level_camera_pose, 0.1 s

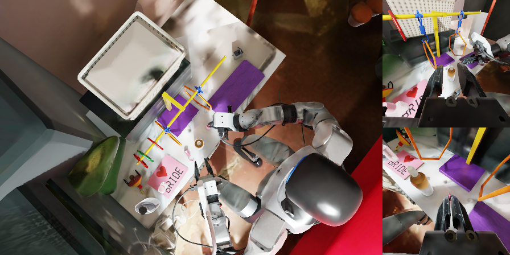R 73 1105 159, -77 64 -3, -2 1 100, 3. L 34 1002 23, -23 26 94, 97 -1 24, 24. Camera 1170, 0 99 14, 100 0 0
R518776290423564497498501600003 L508751256477526594597499524024

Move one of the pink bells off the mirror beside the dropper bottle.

R515778288423564494493501600000 L508751256477525594597499524024
